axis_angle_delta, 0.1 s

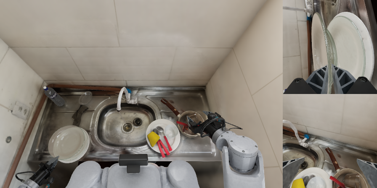R 256 -292 411, 77 24 -59, 30 -96 0, 82. L 117 461 116, 83 -35 -43, -42 12 -90, 5. Camera 8 -23 1082, 48 -2 -88, -2 -100 1

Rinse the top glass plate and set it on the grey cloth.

left position: 0.1 0.0 0.2; rotation: -0.16 -0.94 -0.29 0.2; gripper: 0.0
